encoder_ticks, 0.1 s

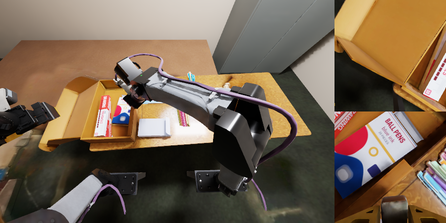R joints 47 115 94 -38 -3 -3, 341 142 130, 32 40 -86, 77 -64 -2, 20. L joints 48 70 74 -70 6 12, 190 417 231, 34 23 -91, 57 -82 0, 93. Camera 53 2 565, 46 -2 -89, -3 -100 1
2583,3356,3120,1613,2019,2019,20,2596,2849,2886,1253,2112,2183,93

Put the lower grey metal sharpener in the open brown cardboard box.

2604,3437,3231,1580,1980,1960,14,2596,2849,2886,1253,2112,2183,93
